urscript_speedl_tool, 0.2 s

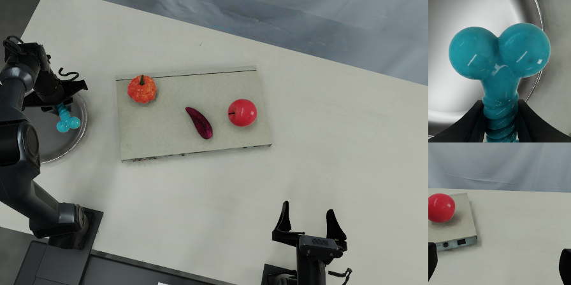R 297 757 101, 13 24 96, 99 5 -15, 100. L -313 862 375, 2 100 -7, 91 1 41, 25. Camera 953, 10 94 32, 99 -11 0

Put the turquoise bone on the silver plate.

speedl(in_tool([0.000, 0.000, 0.000, 0.00, 0.00, 0.00]), a=5) # right
rq_move(0) # right
speedl(in_tool([0.097, -0.115, 0.011, -0.10, -0.04, -1.21]), a=5) # left
rq_move(255) # left
